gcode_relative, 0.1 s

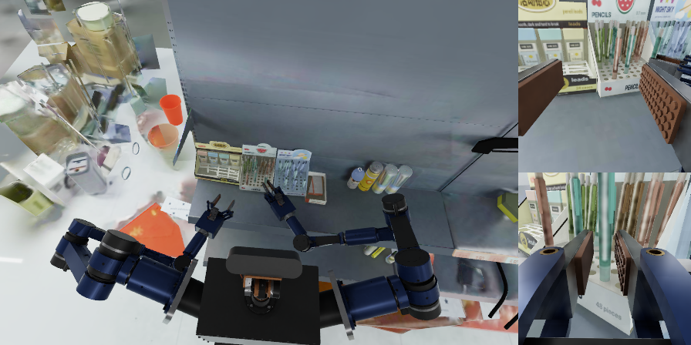R 513 3 70, 82 57 -1, 57 -82 0, 17. L 386 169 136, 92 -33 -21, -34 -94 0, 58. Camera -187 9 1272, 54 2 -84, 8 -100 2

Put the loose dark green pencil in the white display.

T1 G91 G1 X-7.9 Y-6.6 Z1.3 A0.0 B0.3 C0.1 S19.9
T2 G91 G1 X0.0 Y0.0 Z0.0 A0.0 B0.0 C0.0 S59.7
